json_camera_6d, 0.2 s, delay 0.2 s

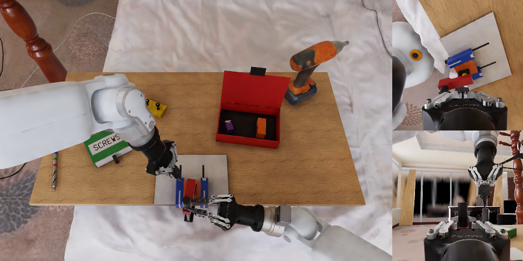R -19 188 741, -98 -21 -7, 15 -86 49, 20. L -41 125 745, 39 61 69, 43 -78 45, 0. Camera 987, -1 -50 -87
{"right": {"position": [-0.019, 0.188, 0.741], "rotation": [0.165, -0.470, -0.867, 0.149, -0.857, 0.493], "gripper": 0.020}, "left": {"position": [-0.041, 0.125, 0.745], "rotation": [-0.815, -0.121, 0.567, 0.430, -0.782, 0.451], "gripper": 0.000}}

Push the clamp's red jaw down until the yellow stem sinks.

{"right": {"position": [-0.020, 0.179, 0.739], "rotation": [0.168, -0.470, -0.867, 0.154, -0.856, 0.494], "gripper": 0.000}, "left": {"position": [-0.029, 0.132, 0.744], "rotation": [-0.820, -0.124, 0.559, 0.425, -0.786, 0.449], "gripper": 0.000}}
